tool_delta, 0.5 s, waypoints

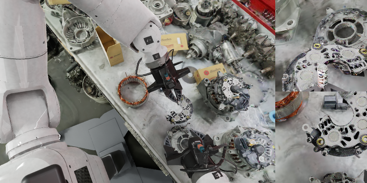R 142 595 15, -15 77 62, 97 1 23, 79. L 140 605 147, 47 66 -58, -88 27 -40, 8. Camera 762, 0 96 28, 100 0 0

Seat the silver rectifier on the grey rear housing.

R444526449499501500501 L530515571501521480492
